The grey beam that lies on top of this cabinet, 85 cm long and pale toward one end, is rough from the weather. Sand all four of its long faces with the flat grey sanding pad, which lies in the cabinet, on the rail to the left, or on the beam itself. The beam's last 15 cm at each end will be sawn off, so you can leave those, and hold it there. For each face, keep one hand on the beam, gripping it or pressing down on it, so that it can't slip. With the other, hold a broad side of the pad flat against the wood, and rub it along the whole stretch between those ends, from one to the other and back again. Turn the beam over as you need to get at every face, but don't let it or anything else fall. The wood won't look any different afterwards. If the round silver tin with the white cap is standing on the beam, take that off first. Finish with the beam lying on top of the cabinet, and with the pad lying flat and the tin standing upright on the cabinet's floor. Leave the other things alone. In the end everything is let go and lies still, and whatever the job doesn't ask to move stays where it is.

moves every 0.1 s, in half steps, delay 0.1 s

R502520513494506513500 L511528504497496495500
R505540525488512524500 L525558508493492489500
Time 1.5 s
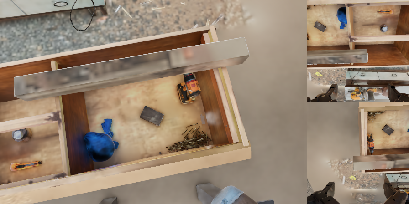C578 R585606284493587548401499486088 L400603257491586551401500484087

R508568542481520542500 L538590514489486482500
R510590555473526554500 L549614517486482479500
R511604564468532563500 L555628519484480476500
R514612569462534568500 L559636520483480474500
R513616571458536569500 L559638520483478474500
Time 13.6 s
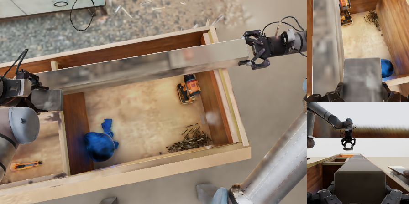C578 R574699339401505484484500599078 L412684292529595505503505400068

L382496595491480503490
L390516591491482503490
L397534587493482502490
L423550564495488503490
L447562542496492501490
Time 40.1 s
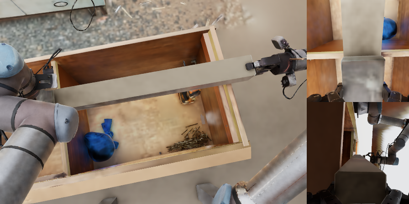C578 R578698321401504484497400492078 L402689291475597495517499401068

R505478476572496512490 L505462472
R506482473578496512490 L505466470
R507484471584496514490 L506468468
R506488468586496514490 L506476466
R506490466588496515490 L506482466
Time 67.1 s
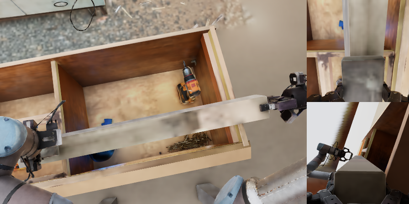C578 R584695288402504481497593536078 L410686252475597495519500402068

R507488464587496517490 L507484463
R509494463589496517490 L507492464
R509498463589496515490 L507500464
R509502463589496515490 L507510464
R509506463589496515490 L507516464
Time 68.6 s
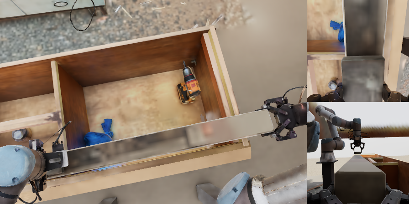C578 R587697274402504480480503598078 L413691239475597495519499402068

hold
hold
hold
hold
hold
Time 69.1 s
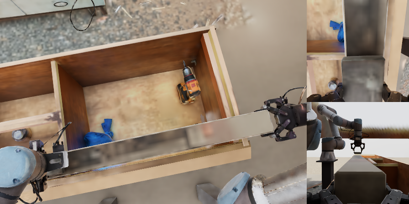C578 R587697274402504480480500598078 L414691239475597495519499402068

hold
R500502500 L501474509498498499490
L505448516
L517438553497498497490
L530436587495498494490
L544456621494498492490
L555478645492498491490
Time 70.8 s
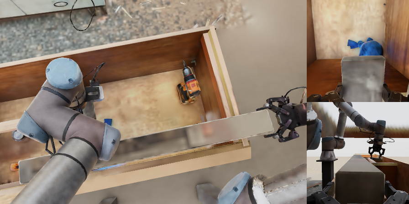C578 R590697274402505481481500598088 L434707284479597485521490403068

R615496521 L530670587
R609496519 L521674582
R579498514 L512678577497500503490
R552498508 L505680573
R530500505 L499682569
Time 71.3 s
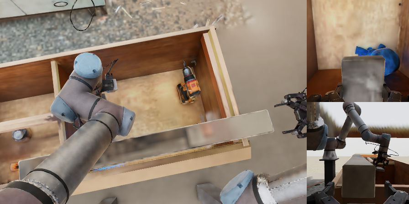C578 R606697277402505481481500598088 L439732297478596484521488403068

R514500502 L494684567501500503490
R508500500 L487684563503502503490
L482684559505502504490
L475686555509502505490
L469686553511502504490
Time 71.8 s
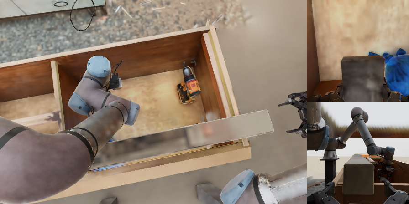C578 R608696278402505481480500598088 L438759307477596484521489403068

L459684550513502504490
L454682548514502502490
L454672540514502502490
L456664532512502502490
L466644521510500501490
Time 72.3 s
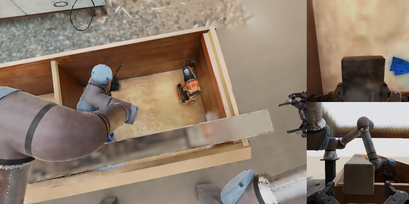C578 R609697278402505480480500598088 L433786315475597491520496402068

L477626514506500502490
L486600506
L491578503
L494552500
L496532501
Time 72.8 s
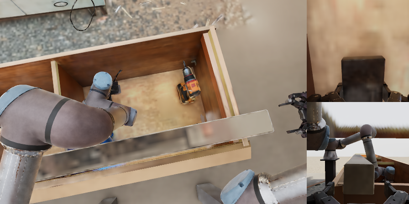C578 R609697278402505480480500598088 L430804317475597494520499402068

L496518501
L497510501
L498506499500500500520
L498504499500500500520
L498504499500500500520
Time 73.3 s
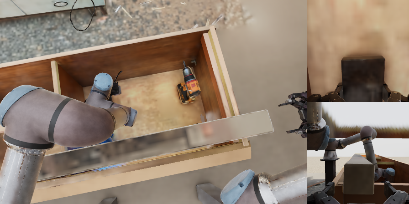C578 R608697278402505480480500598088 L430807317475597494520500402068

L498502499500500500520
L498502499500500500520
L498500499500500500506
hold
hold
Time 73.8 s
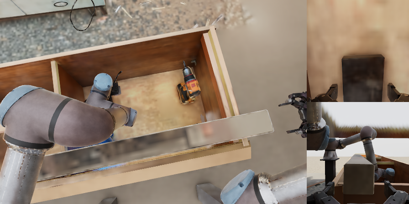C578 R608697278402505480480500598088 L429807317475597494520499402087

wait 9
L502470501
L504442501
L512402495498500499500
L519374487494500500500
L530354478490500499500
L539342468488498498500
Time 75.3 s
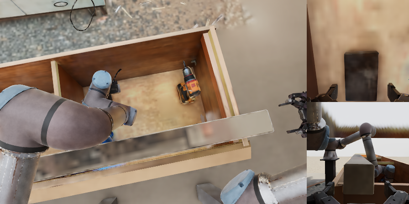C578 R609696278402505480480500598088 L430797316475597494520499402087

L541336462486498498500
L541334456486498498500
L536332452488498498500
L533332449489498496500
L525332447492498498500
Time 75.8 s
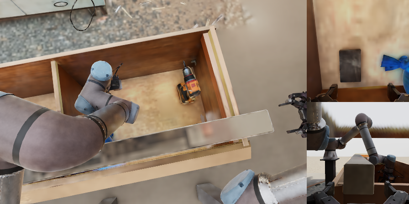C578 R609696278402505480480500598088 L436772311476596487521492403087

L520332443492500498500
L514332442
L511332438497500497500
L504334434
L500334433
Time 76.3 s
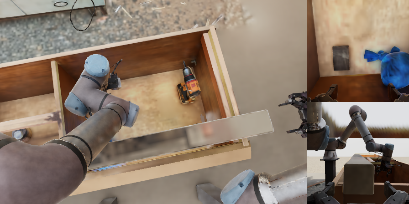C578 R609696278402505480480500598088 L438747303477596484521489403087

L494340431
L490346430501500498500
L489368436
L488386444503500497500
L490422459
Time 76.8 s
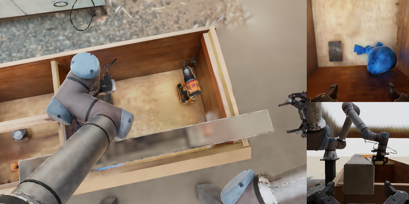C578 R609696278402505480480500598088 L438723293478596484521489403087

L494452473
L497474484
L499488491
L501496496
hold
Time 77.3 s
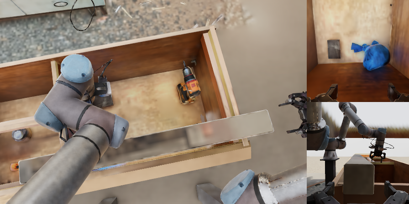C578 R609696278402505480480500598088 L436715289479597485521490403087

hold
hold
hold
hold
hold
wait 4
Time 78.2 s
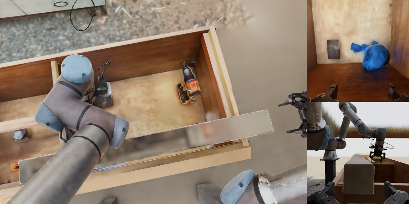C578 R609696278402505480480500598088 L437715289479597485521489403087

hold
hold
hold
hold
hold
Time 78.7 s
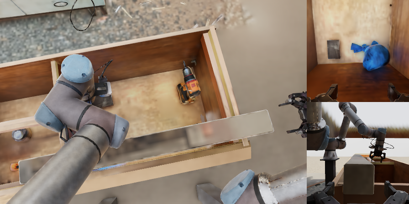C578 R609696278402505480480500598088 L437715289479597485521489403087

done
